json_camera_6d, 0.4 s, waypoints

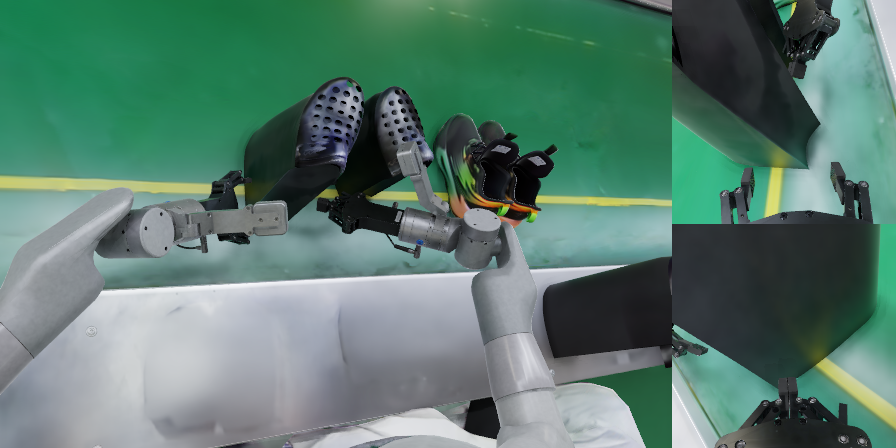R -21 -32 1066, -96 -23 18, 28 -56 78, 0. L -141 -27 986, 41 -15 90, 10 99 12, 70. Camera 926, 49 -30 -82
{"right": {"position": [-0.021, -0.032, 1.066], "rotation": [0.075, -0.795, -0.601, 0.280, -0.562, 0.778], "gripper": 0.000}, "left": {"position": [-0.141, -0.027, 0.986], "rotation": [0.906, -0.036, -0.421, 0.097, 0.988, 0.123], "gripper": 0.070}}

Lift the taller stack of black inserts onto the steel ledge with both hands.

{"right": {"position": [-0.021, -0.032, 1.066], "rotation": [0.074, -0.795, -0.602, 0.281, -0.562, 0.778], "gripper": 0.000}, "left": {"position": [-0.138, -0.048, 0.982], "rotation": [0.895, 0.036, -0.444, 0.049, 0.983, 0.179], "gripper": 0.070}}
